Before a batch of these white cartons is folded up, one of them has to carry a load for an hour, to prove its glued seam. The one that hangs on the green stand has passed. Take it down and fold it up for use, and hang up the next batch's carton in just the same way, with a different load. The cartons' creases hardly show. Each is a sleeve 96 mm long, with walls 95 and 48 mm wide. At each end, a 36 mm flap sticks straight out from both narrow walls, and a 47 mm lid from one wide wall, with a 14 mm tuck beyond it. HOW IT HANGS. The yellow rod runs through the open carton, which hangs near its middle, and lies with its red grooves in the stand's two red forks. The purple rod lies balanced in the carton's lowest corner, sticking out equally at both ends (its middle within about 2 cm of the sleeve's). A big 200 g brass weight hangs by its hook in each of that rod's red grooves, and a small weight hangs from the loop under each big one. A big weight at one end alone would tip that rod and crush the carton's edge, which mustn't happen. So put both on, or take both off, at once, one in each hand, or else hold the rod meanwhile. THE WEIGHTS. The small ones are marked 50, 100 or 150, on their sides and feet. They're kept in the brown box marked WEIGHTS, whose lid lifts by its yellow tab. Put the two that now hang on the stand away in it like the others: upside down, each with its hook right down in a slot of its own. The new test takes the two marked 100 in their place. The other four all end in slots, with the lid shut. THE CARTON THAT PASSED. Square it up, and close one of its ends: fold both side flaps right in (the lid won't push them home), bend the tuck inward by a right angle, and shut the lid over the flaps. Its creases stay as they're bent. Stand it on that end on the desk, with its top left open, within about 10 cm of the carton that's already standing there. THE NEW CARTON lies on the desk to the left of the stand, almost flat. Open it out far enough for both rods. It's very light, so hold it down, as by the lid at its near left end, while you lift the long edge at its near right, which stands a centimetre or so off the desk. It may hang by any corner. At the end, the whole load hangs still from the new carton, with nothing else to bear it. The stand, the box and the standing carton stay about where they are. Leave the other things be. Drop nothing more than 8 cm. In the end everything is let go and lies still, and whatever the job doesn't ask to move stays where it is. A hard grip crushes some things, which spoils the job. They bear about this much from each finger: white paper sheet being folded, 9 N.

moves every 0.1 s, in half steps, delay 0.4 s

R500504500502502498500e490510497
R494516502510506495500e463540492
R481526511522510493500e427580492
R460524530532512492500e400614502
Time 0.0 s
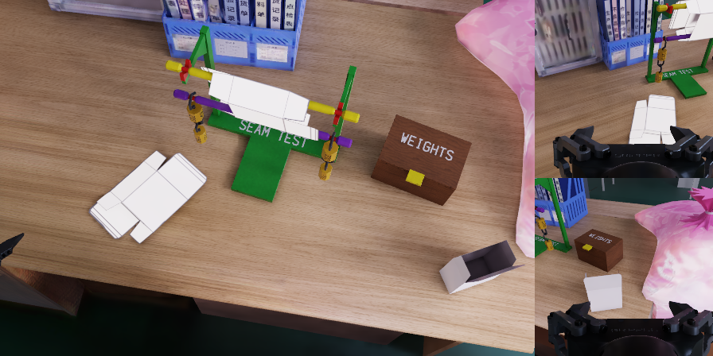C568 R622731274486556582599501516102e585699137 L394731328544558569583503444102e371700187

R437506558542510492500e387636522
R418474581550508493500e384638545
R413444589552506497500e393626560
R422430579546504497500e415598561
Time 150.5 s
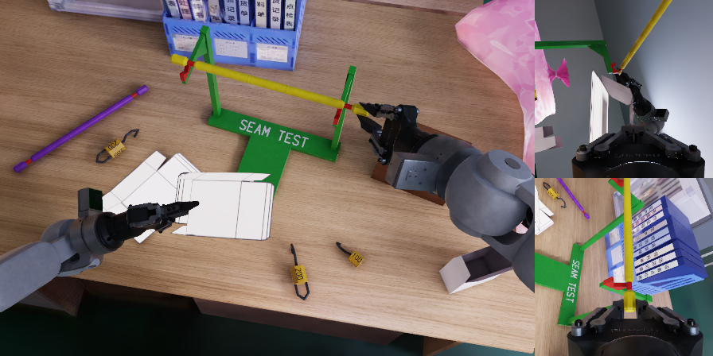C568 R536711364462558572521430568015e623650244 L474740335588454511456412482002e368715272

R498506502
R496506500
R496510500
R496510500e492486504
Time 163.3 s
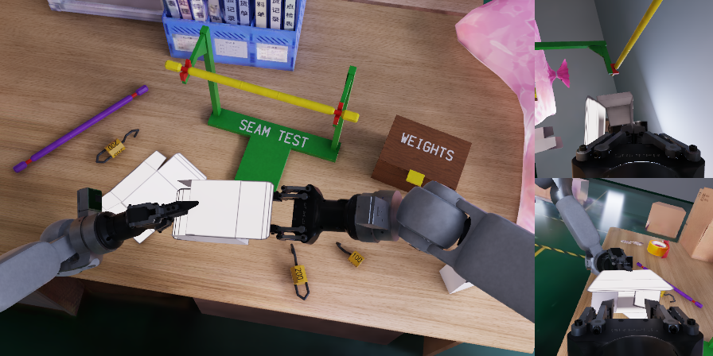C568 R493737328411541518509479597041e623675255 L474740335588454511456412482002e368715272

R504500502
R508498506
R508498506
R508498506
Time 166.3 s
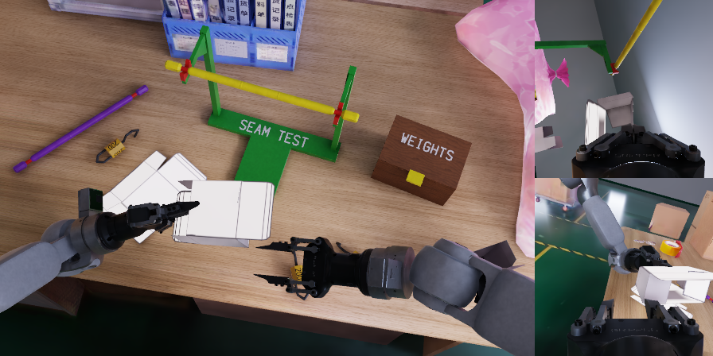C568 R495742309411541520511477597040e628676246 L474740335588454511456412482002e368715272

R480508503
R493500510
R501494522
R499494522
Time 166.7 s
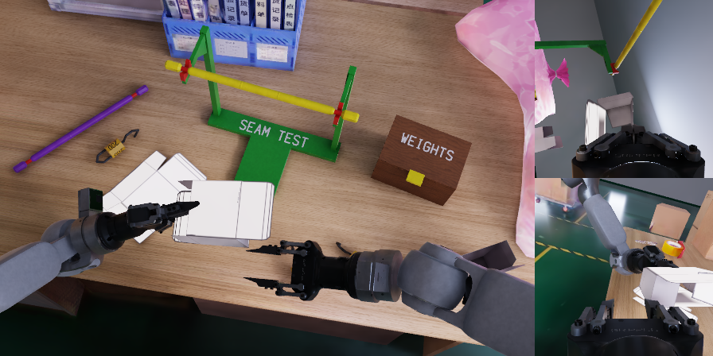C568 R490745310411540519511477597040e627677249 L474740335588454511456412482002e368715272

R499494512
R496496502
R508492498
R518488495
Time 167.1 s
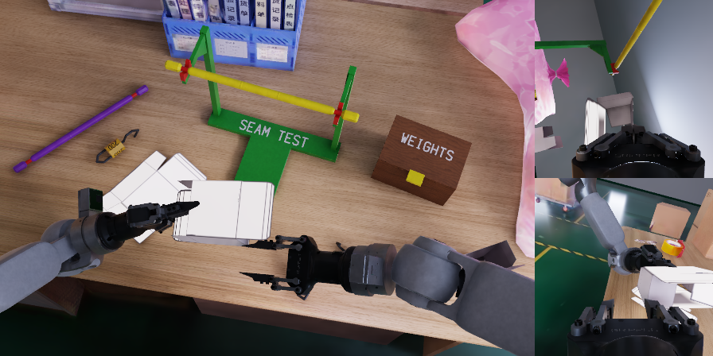C568 R490745313411541519511477597040e625677252 L474740335588454511456412482002e368715272

R526484495
R524486491
R514490493
R508490504
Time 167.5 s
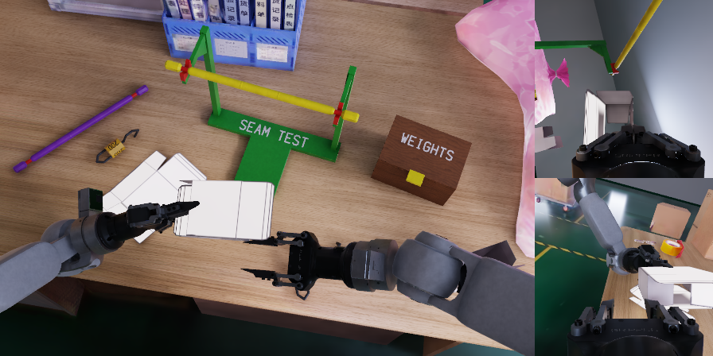C568 R492744313411541519510477597040e626677251 L474740335588454511456412482002e368715272

R511484511
R515480519
R515480523
R515482519
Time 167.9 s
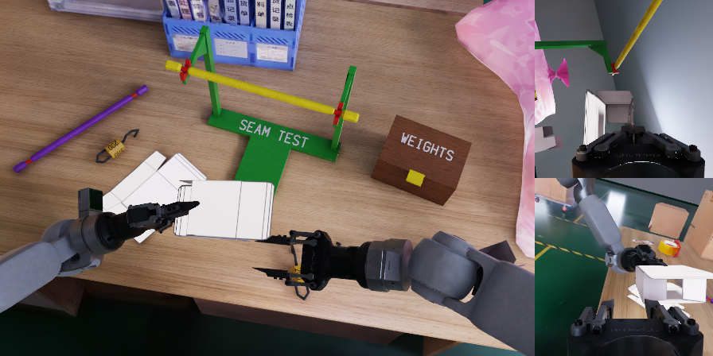C568 R495742312411541519510477597040e628675247 L474740335588454511456412482002e368715272

R515480521
R515480521
R515480521
R515480521
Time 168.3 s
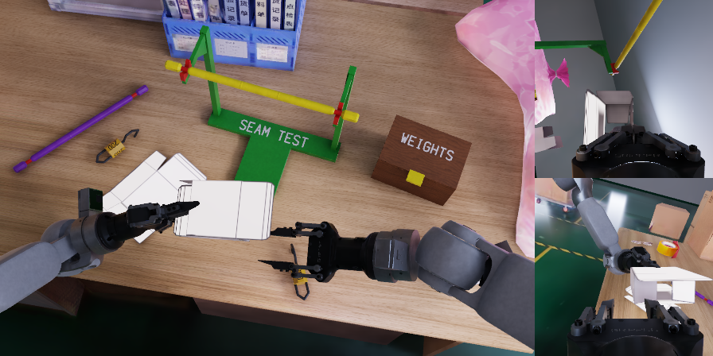C568 R498738316411541519510477597040e628674246 L474740335588454511456412482002e368715272

R515480521
R515480521
R515480521
R517480521
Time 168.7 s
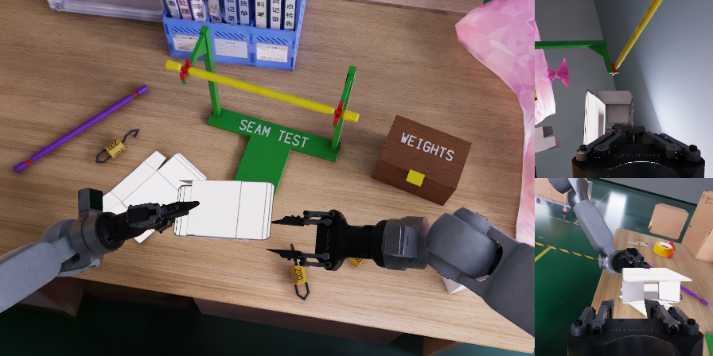C568 R502735320411541519510478597040e628673246 L474740335588454511456412482002e368715272

R515480521
R515480519
R509486512
R502494504
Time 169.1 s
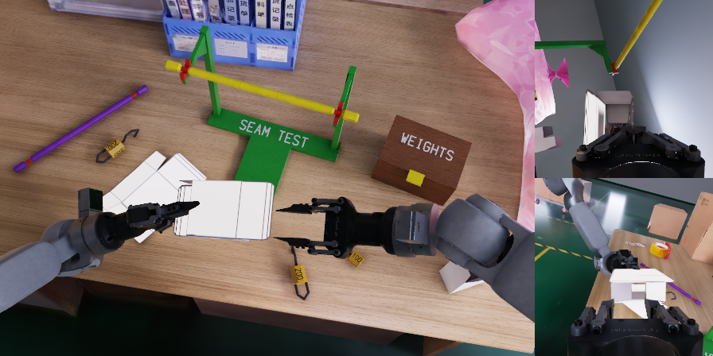C568 R505732324411541519510477597040e628672246 L474740335588454511456412482002e368715272

hold
hold
hold
hold
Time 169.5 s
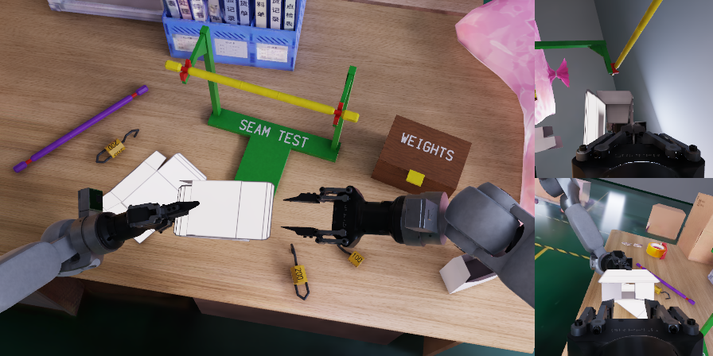C568 R507730326411541519510477597040e628671246 L474740335588454511456412482002e368715272

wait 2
R498488498500498500477
R496476496500498500477
R494470496500500500484
R496480494
R498492494460518508500
R500498498421536516500
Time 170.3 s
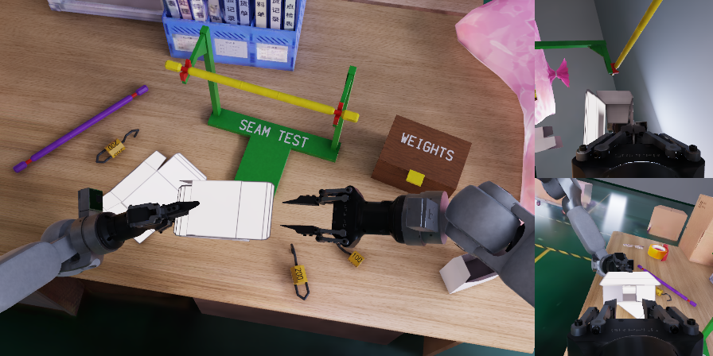C568 R507727326410540518510477597022e628670245 L474740335588454511456412482002e368715272

R500502496409540519500
R500504500409542519500
R502506500409542517500
R502506498409542517500
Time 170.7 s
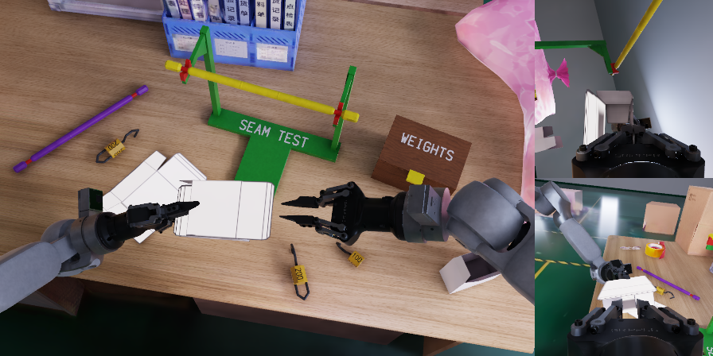C568 R506724325410540518523508597018e628670245 L474740335588454511456412482002e368715272

R500504496409542519500
R500506492409540519500e492462504
R498508494448520509500e489458511
R492512496488502497500
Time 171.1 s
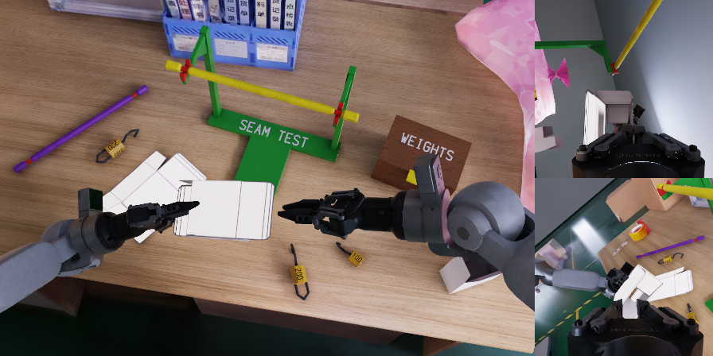C568 R506723326410539520544570556018e628669245 L474740335588454511456412482002e368715272

R490508499
R490506499
R490506499
R490508499e489480515
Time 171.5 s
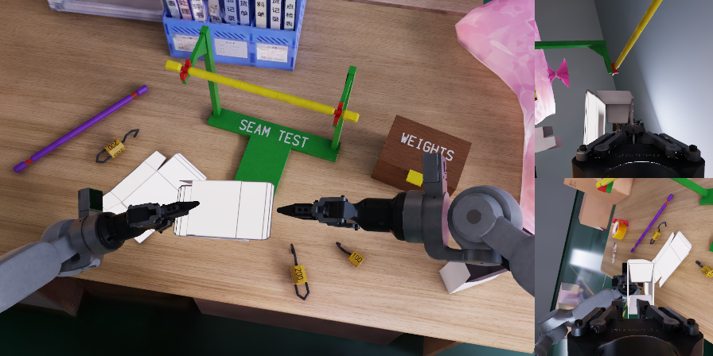C568 R505724326411540520543589517018e627665246 L474740335588454511456412482002e368715272

R488508499e489476515
R490508499
R490506499
R490506499
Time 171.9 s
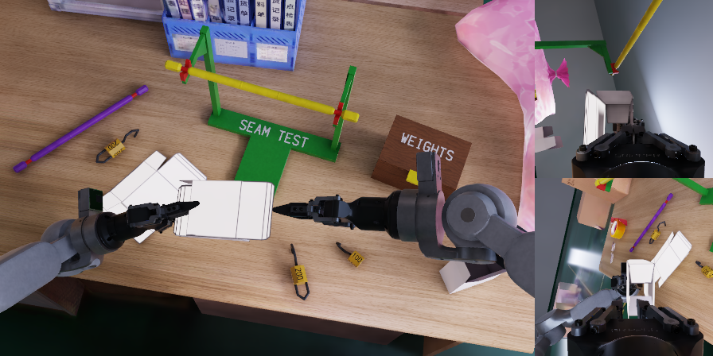C568 R503724326411540520543589517018e626664247 L474740335588454511456412482002e368715272

R490506499
R494506496e492486508
R496506496e494486506
R498504496
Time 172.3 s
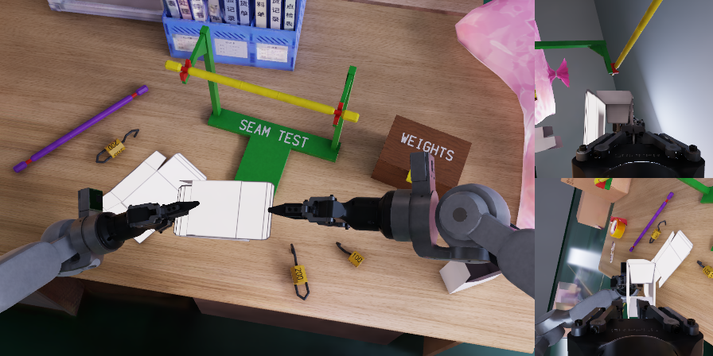C568 R502725327411540520544588517018e624661250 L474740335588454511456412482002e368715272

hold
hold
hold
R498500498500500500495
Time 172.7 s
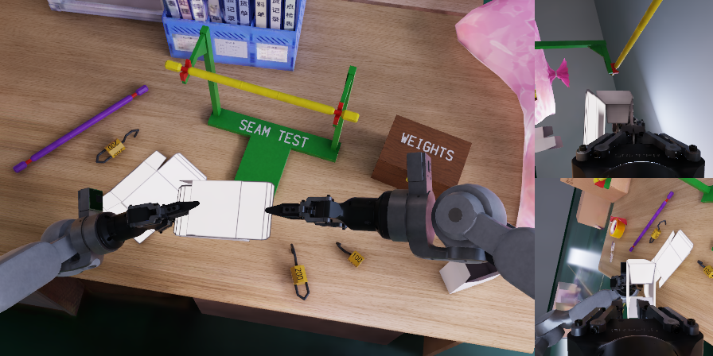C568 R501726327411540520544588517018e624660251 L474740335588454511456412482002e368715272

R500500498500500500495
R500500498498500500494
R500500500500500500495
R500502500500500500495
R500502500500500500495
R500500500500500500495
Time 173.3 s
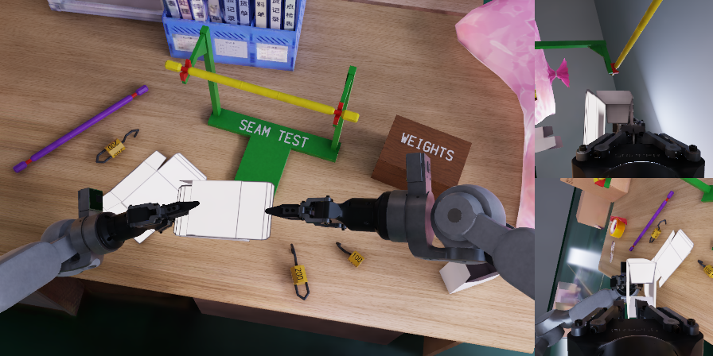C568 R501726326411540520544588516013e624660251 L474740335588454511456412482002e368715272

R500500500500500500495
hold
hold
hold
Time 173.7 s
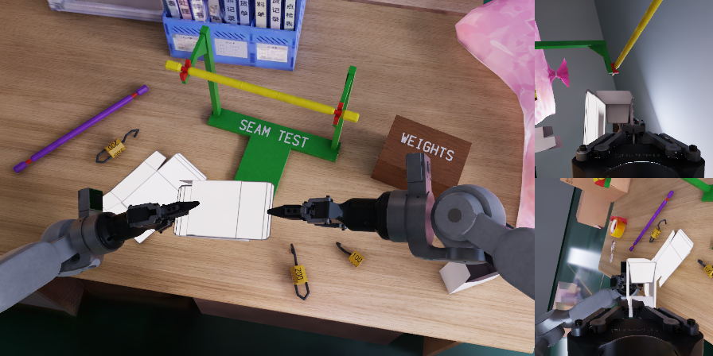C568 R501726326411541520544588517002e624660251 L474740335588454511456412482002e368715272

R500500500500500500507
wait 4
R498496500501496516500
R494490498502492532500
R498496500502494538500
R496494502502494538500
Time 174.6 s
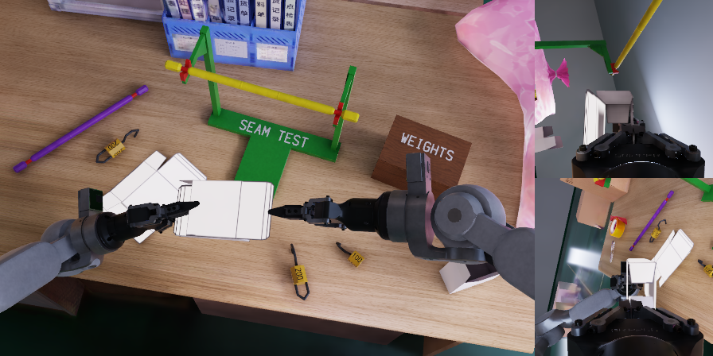C568 R501726326411541520544588517001e624662251 L474740335588454511456412482002e368715272

R494494502502492538500e484540537
R490492505502492538500e477536547
R490496505502494530500
R492498504501496526500
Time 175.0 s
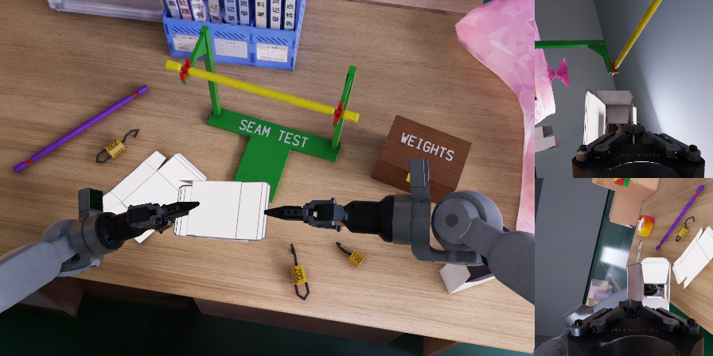C568 R499723325402516515519596521001e623670255 L474739334588454510456412482002e368715272

R492496504503494524500
R494498504503496516500
R494498504501498514500e479514527
R492494502503496520500e476520531
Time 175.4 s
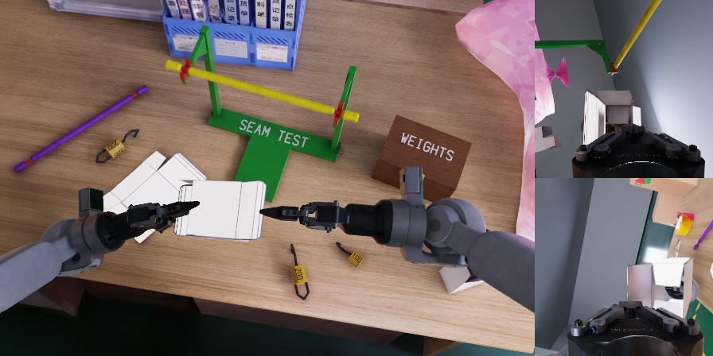C568 R497722325401493510495597523001e620678261 L474739335588454510456412482002e368715272

R490496503501494522500
R494496502501496518500
R494496502503496518500
R492496502503496520500
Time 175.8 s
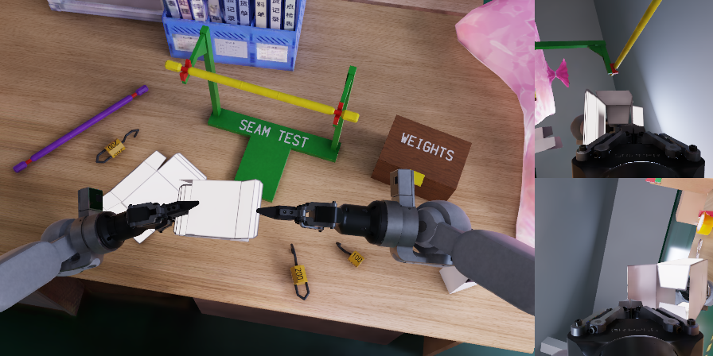C568 R496721326402480506482595525001e616684266 L474739335588454511456412481002e368715272

R488496503503496520500
R490496503501496518500
R494498502501498510500
R496498500e498518496
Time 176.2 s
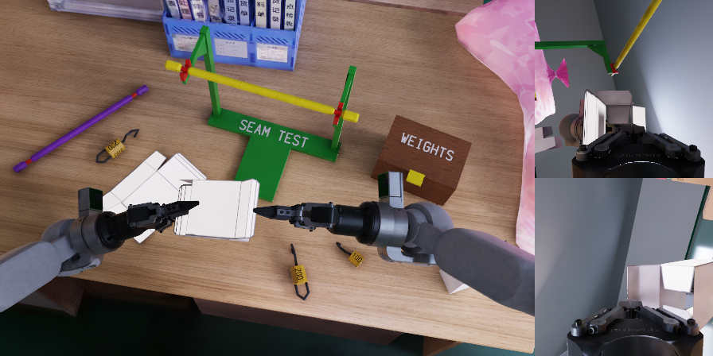C568 R494721326406466503468592525001e612690271 L474739335588454511456412481002e368715272

R498496500e502512494
hold
hold
hold
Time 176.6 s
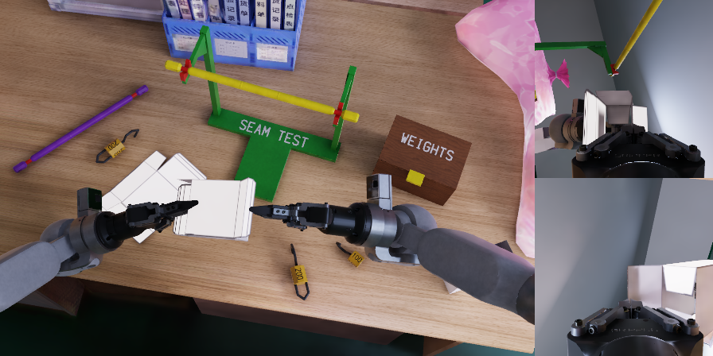C568 R493721326409459501461589525002e608696273 L474740335588454511456412481002e368715272

R500498500500500500532
R500498500500500500532
R500500500500500500524 L498496502
R500502500500500500507 L496496502
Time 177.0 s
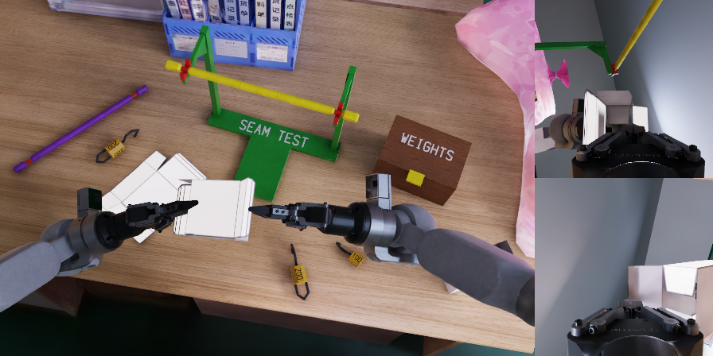C568 R493721326409459501461589525002e609697273 L474740335588454511456412481002e368715272

L496496502
L498498502
hold
hold
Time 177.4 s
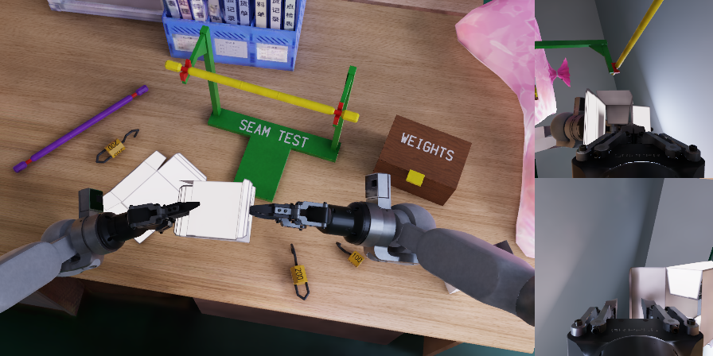C568 R493720326409459501460588525033e609696272 L474740335588454510456412482002e368715272

R500502502499504486500
R500502502496506470500
R504490502498508466500
R502488498498508468500
R500490496496506468500
R500492496496506466500
R500490496498508466500
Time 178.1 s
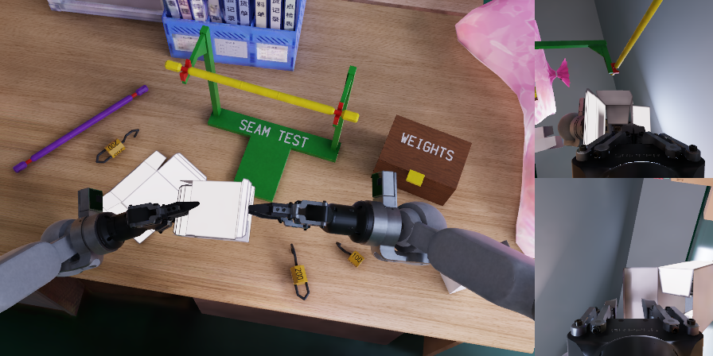C568 R493722327403476506478594525033e613688269 L474740335588454511456412482002e368715272

R500490494498508466500
R500492494498506466500e503416478
R500490496498506468500e495416482
R500494496498506466500
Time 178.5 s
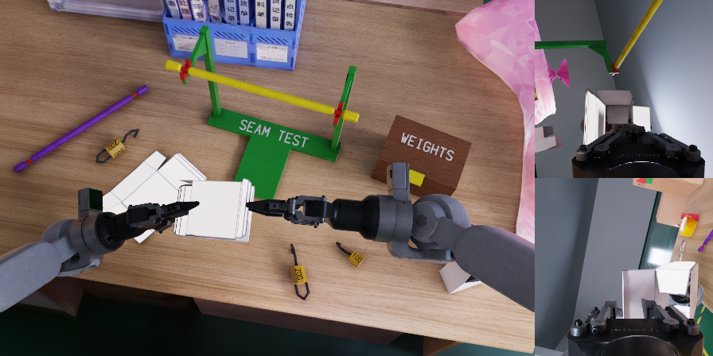C568 R493722328401501512504597522033e618674263 L474740335588454511456412482002e368715272

R498494494498506466500
R488498497499502480500
R478504497
R478514501
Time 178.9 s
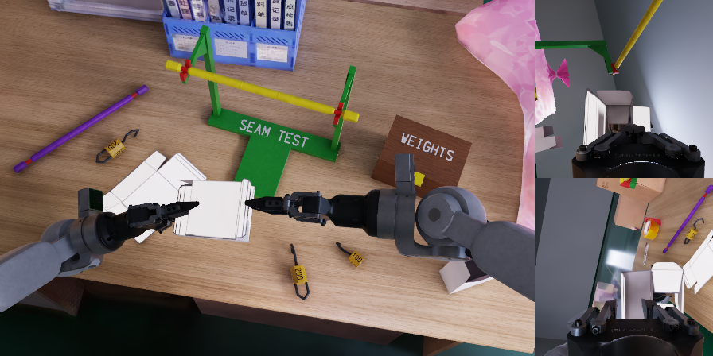C568 R494722328405526518529594518033e619661259 L474740335588454511456412482002e368715272

R482514503
R496516506
R510522505
R512518505
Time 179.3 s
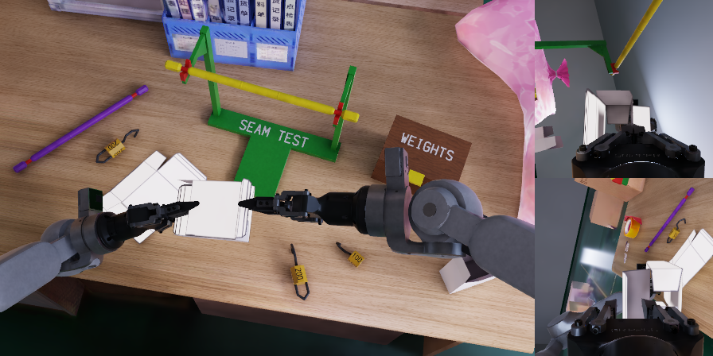C568 R490722328408534519537591518033e617655259 L474740335588454511456412482002e368715272

R520516503
R528518502e515518487
R532520502e515518485
R520512503
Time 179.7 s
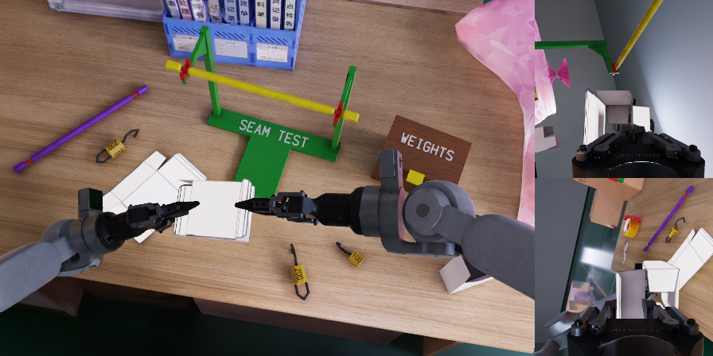C568 R490725328408534518537591518034e617657260 L474740335588454511457412482002e368715272

R518512503
R520518503
R524524505
R516526507
